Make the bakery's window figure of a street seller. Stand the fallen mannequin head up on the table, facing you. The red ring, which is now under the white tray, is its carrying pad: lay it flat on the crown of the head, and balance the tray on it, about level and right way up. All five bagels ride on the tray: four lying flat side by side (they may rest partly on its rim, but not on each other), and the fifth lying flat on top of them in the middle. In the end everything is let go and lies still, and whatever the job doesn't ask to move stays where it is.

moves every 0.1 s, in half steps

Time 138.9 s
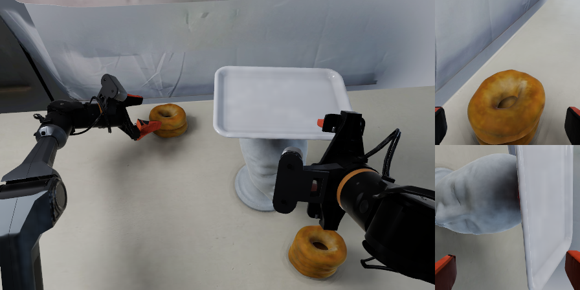C552 R541604328496562578513422562099 L454656404575543550555501417100

R554534455466496517500
R553540450464496523500
R543542450463496527500
R530548460465500527500
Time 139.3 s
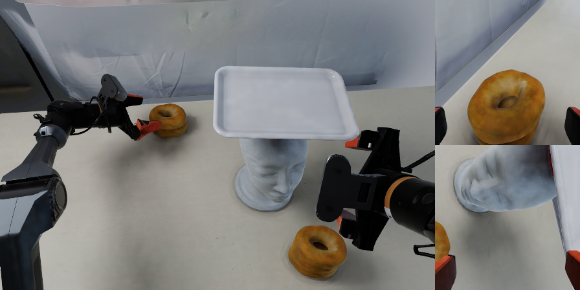C552 R551610320488576564523439576099 L454656404575543550555501417100

R523550470465502527500
R516558481465504527500
R511560491465504527500
R508568495465504529500
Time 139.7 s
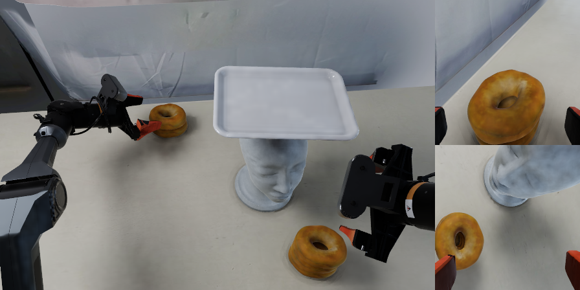C552 R555618316479585549535460585099 L454656404575543550555501417100

R508572499465502531500
R507580493469502533500
R505584486471500536500
R499560486480500526500
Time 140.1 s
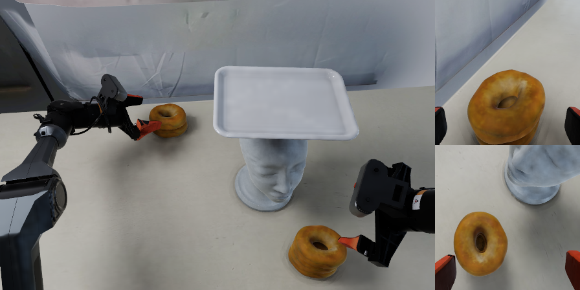C552 R558630315465586536544481588099 L454656404575543550555501417100

R496550482486500525500
R494546479488502523500
R494548477490502523500
R494540479492500521500
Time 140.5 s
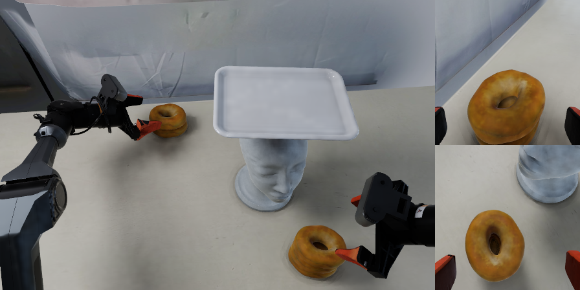C552 R558637312456583533548491587099 L454656404575543550555501417100

R493526485495500516500
R491520487495500514500
R491518487495500512500
R491520485495500512500
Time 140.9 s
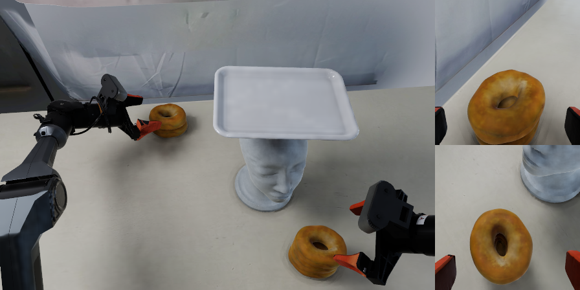C552 R558640310451581533550495586099 L454656404575543550555501417100

R491518485497502512500
R491518485497502512500
R491518487497502514500
R491514489497500512500
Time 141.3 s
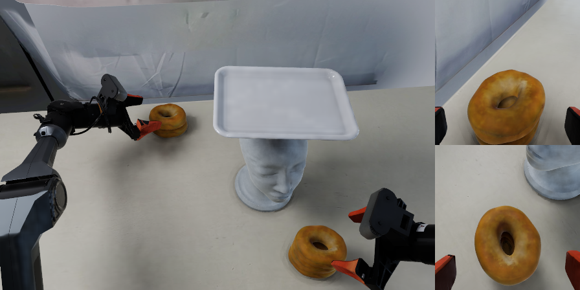C552 R557643309449579533552498585099 L454656404575543550555501417100

R491508491497498508500
R493504493497498506500
R492502495
R492504495497498506500
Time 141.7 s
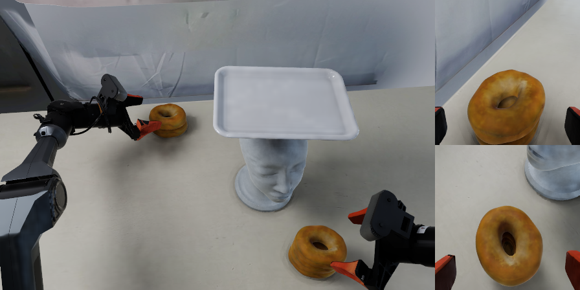C552 R557643309447578534552499585099 L454656404575543550555501417100

R492504495498498504500
R494502495
R496500496
hold
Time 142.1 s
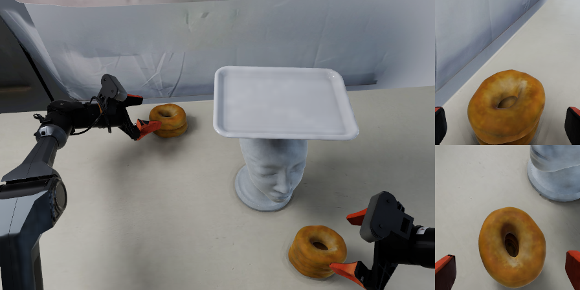C552 R556644308446578533552500585099 L454656404575543550555501417100

hold
hold
hold
R493512505500502502500 L514506505498498504500
R485526509500506502500 L529512511495498508500
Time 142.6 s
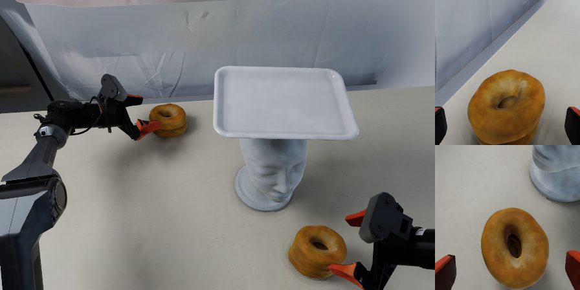C552 R555644307445577532552501586099 L455656404575543550556501417100

R480540518500510500500 L540522522493494509500
R484548525500514500500 L550526527493494509500
R492538523502514500500 L540522522495496508500
R494532522502510498500 L530520521497496506500
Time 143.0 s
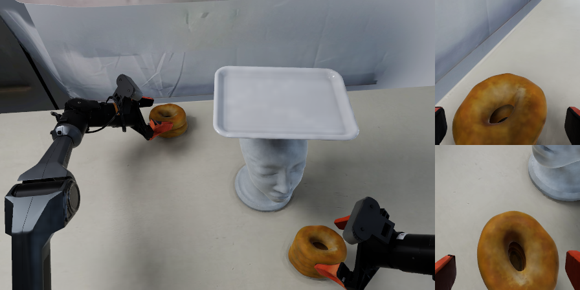C552 R552651310446577535556502583099 L461660407573548549556500417100

R492530517 L522518520
R493530515 L518516520
R495526514 L519514518
R499518512 L515508513
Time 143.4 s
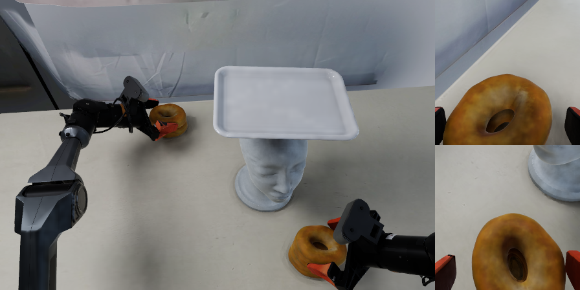C552 R550655311446577535557502582099 L464663408572548549557499418100

R501516510 L513506513
R501516510 L513506513
R499518508 L515508513
R499520508 L515510511
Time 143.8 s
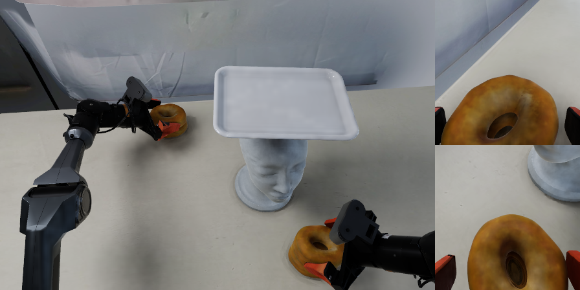C552 R549657312446576536557502582099 L465664410572548550557499418100

R499518508 L515508509
R501512508 L511504509
R503508506 L509500507
R506506505 L507498507
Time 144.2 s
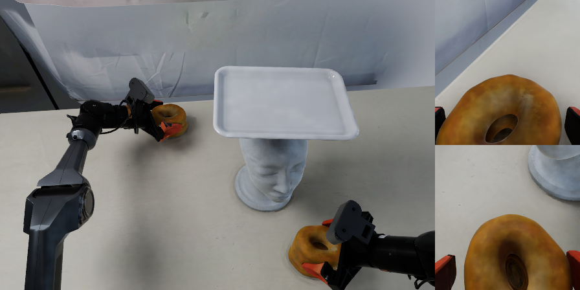C552 R549659312446577535557502582099 L466666410572548549557499418100

R506506503 L505498507
R506506503 L505496507
R504506502 L505496507
R504504502 L506498505
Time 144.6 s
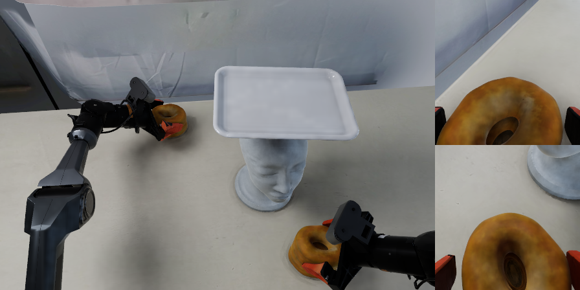C552 R549659313447577536557502582099 L467666411572549550557500418100

L504500502
L500500502
hold
hold
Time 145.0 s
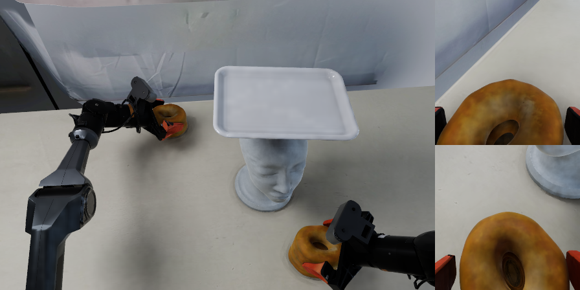C552 R549659313448577536558501582099 L467666411571549550557500418100

R500500500500500498494 L498500500500500500494
R500500500500500500494 L498500500500500500494
R500500500498502500489 L498500500500500500489
R500500500500500500489 L500500500500500500489
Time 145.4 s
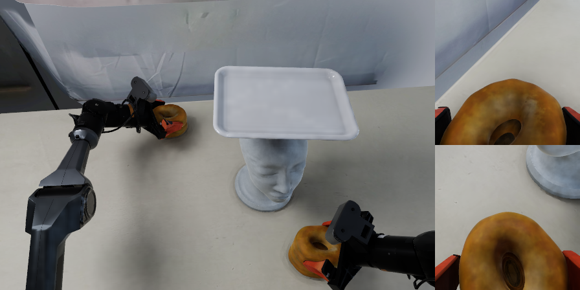C552 R549660313448577536558501582088 L467666411571549550557500418088

R500500500500500500489 L500500500500500500489
R500498500500500500489 L498500500500500500489
R500500500500500500489 L498500500500500500489
R500500500500500500489 L498500500500500500494
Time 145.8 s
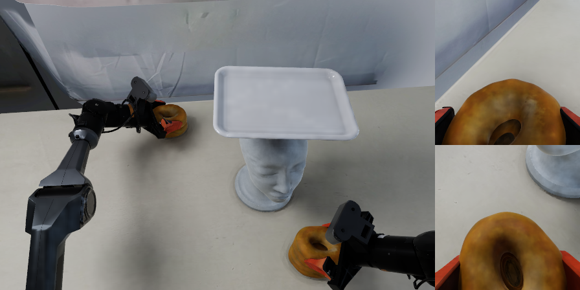C552 R549660313448577536558501582078 L467666411571549550557500418084

R500498500500500500489 L500500500500500500494
R500498500500500500494 L500500500500500500494
R500500500500500500494 L500500500500500500504
R500486500500500500494 L500484500
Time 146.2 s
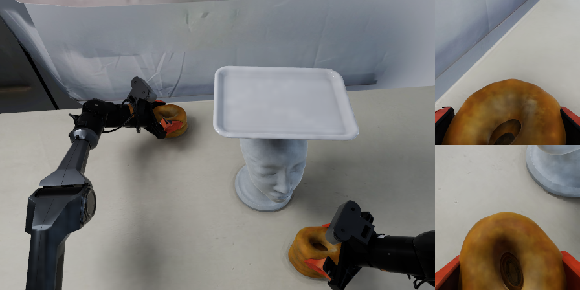C552 R549660313448578536558501581078 L467666411571549550557500418084

R498472502502498500504 L500470500
R494448501504496502500 L500436498
R488426499506494505500 L502406498502496500500
R482408496508492505500 L508370495504494500500
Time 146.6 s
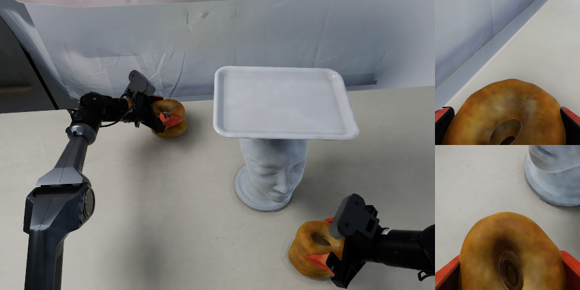C552 R549652313447577536557500582078 L466659412569550552560500420084

R481398492510490505500 L515350493504492500500
R480390494510492503500 L525348486500490500500
R480384496512492503500 L534350479498488498500
R484380499510496503500 L543352472498486498500
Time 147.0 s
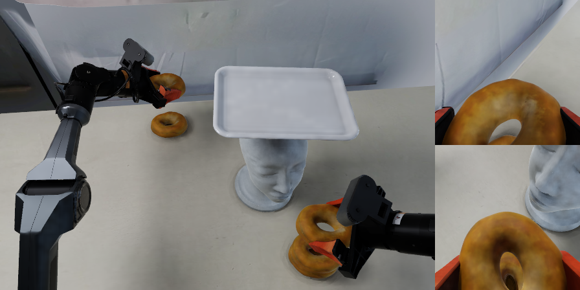C552 R546634313445574539553496585078 L469636411565550557566501425084

R486378501508500503500 L547352468498482496500
R492378505504506500500 L551356464498480496500
R495378510502510500500 L553360465501476494500
R502384522500516498500 L558368459502474496500
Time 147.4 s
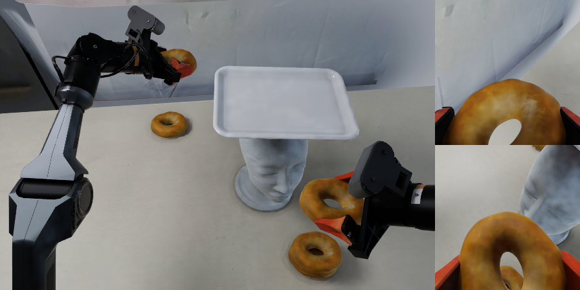C552 R544614315446573542555493583078 L477614406559551563573499432084

R505390531498522498500 L560368455506474497500
R506402549494528499500 L571384446508480499500
R506414563492534501500 L578400441508486501500
R502434568494532501500 L580430441506494501500
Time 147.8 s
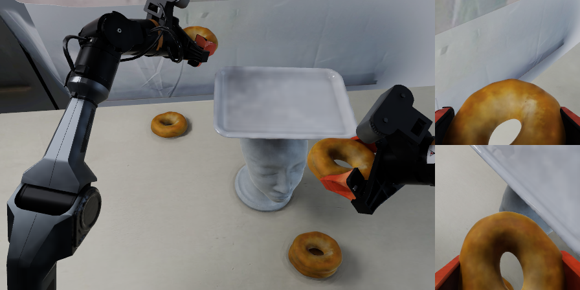C552 R545598324453574548567494574078 L489596397552549570579502439084

R500450568496528504500 L575452444504500500500
R498462568498524504500 L569462448
R498472548500516502500 L545474466504502500500
R494478550500516504500 L545480464502504498500
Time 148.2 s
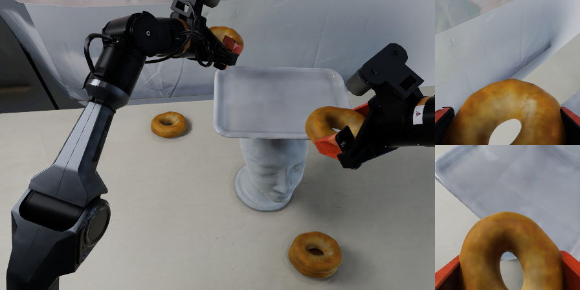C552 R544593334459575551576497565078 L500592389553549569578503437084

R489482553501516506500 L548482460500506498500
R489480557501516506500 L552482456500506498500
R491480553503514506500 L550480458500506498500
R495480538506510505500 L533482471
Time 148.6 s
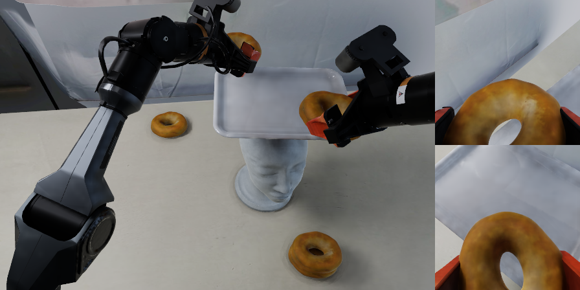C552 R543593341462576553580500559078 L508591383556550566575502434084

R493482532508508505500 L524484476502504498500
R493484532508506505500 L520486478
R493484532508506505500 L520486478502504498500
R493484530508504505500 L520484480
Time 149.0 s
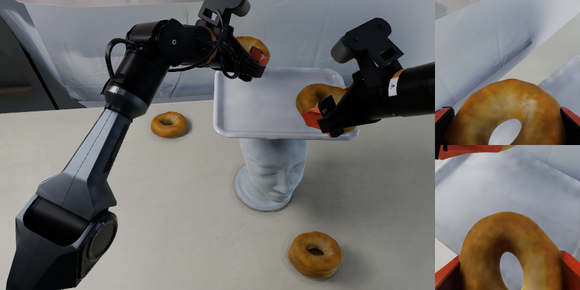C552 R542592345462575554582500557078 L512591380557551564574502433084

R494484526508504505500 L518484481
R494484524508504505500 L516484481502502496500
R496484524506504503500 L516484483
R494484524506504503500 L513484485502502498500
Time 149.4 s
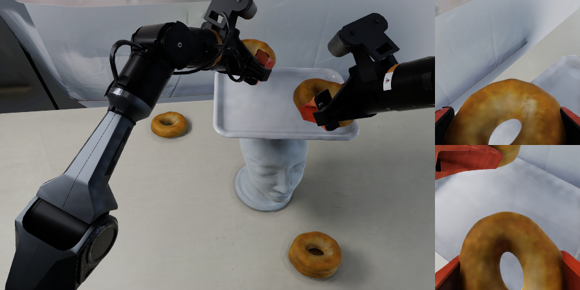C552 R541592347462575555583501556078 L514591379558551563573502432084

R496484520506504503500 L511484487
R497486514506502503500 L507484489
R497486510506502503500 L505484492
R497486508508502503500 L503484492
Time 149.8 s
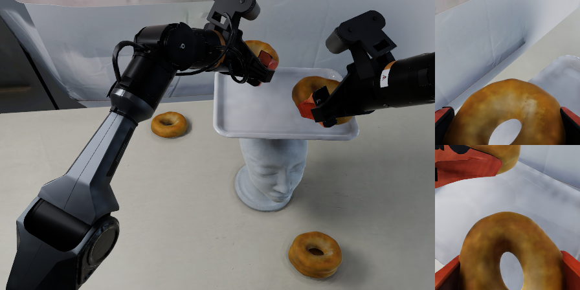C552 R541592349463575555584501555078 L515591378558552563573501431084

R499486508508502503500 L503484494
R499486508508502503500 L503484492
R499488506 L501484494
R500492502 L500486496
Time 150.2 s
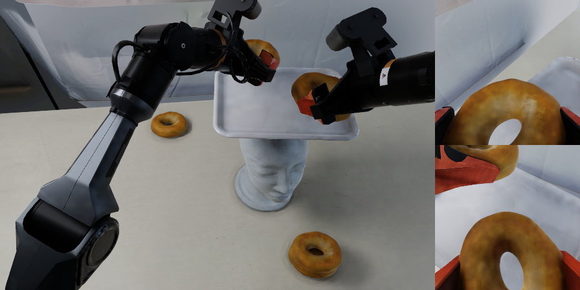C552 R541591350462573557584501554078 L515590377559551563572501431084

R500494500 L500492498
R500494500 L500496500
R500496498
hold
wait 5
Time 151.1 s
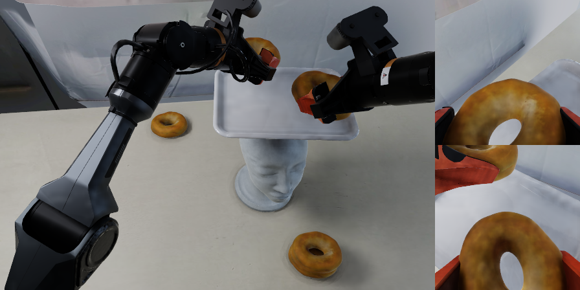C552 R540590350462572558584501554078 L515589377559550563573502431084

hold
R502510502 L498510504
R504520502 L495518506
R504532502 L495532508
R504538502 L495540508
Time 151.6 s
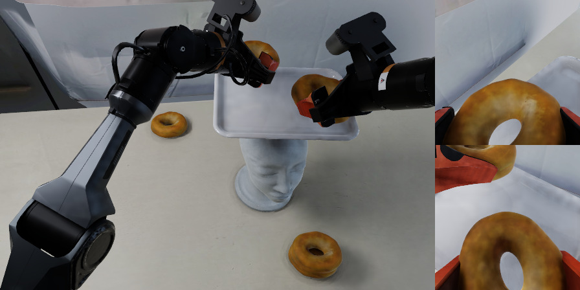C552 R541593350463572558584500554078 L515592377559550563573502431084

R502532502 L495534508500500498500
R500526502 L495528508
R502522502 L495522506
R500522500 L493520505
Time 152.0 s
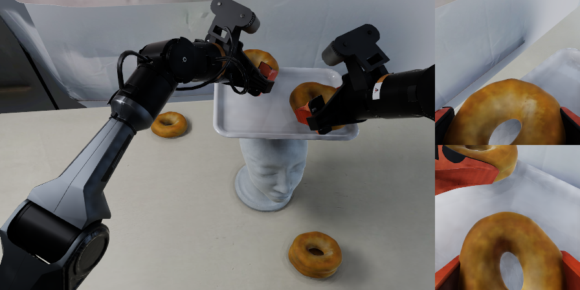C552 R541597350463572558584500554078 L516596377559550563572501431084

R502520500 L493520505
R502520500 L493522505
R500520500 L493522505
R502520500 L494520503
